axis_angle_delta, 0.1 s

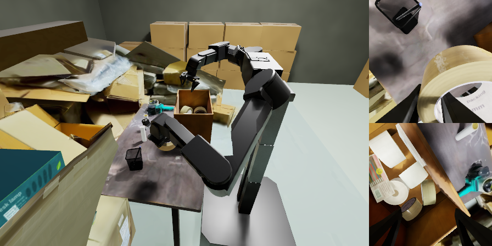R 356 -259 294, 27 10 -96, 86 -47 19, 76. L 421 221 215, 16 -30 -94, -51 -84 18, 26. Camera 216 869 793, 11 -82 -56, -99 -14 0

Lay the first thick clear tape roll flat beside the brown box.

right position: -1.9 -2.0 -2.6; rotation: -0.84 0.44 -0.31 6.8; gripper: 7.8
left position: -0.8 0.8 -2.0; rotation: 0.79 0.48 0.38 6.1; gripper: 0.0
